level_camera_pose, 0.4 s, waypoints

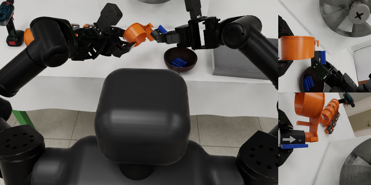R 79 559 801, -71 43 57, 69 22 69, 38. L -47 535 755, 60 38 70, 61 36 -71, 47. Camera 685, -1 74 68, 100 2 0
R520640450429543557569522569038 L488634439560538570561536429047

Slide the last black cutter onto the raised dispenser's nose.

R518641451433543560571515569000 L488634439560538570561536429000
